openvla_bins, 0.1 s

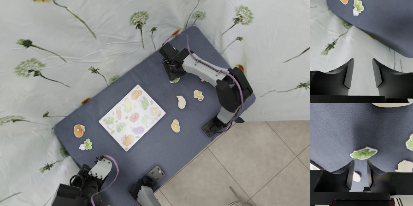R 110 -141 949, -5 1 100, 91 -40 5, 34. L -283 313 696, -35 -11 93, 78 51 36, 49. Camera 964, 0 -11 -99

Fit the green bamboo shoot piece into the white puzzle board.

128 128 128 128 128 128 101 128 128 128 128 128 128 146
